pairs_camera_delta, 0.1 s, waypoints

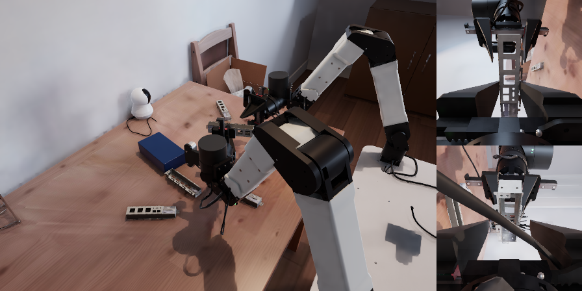R 73 -61 821, -68 48 -55, -3 -78 -63, 51. L 30 -40 796, 22 -59 78, 4 80 59, 28. Camera 628, 0 -78 -62

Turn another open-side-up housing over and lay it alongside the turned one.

R: position x=+0 y=-11 z=+30 rotation rx=+5.5 ry=+5.5 rz=-0.7 grip=+1 | L: position x=+5 y=+10 z=-5 rotation rx=-5.9 ry=-0.8 rz=+3.3 grip=-28
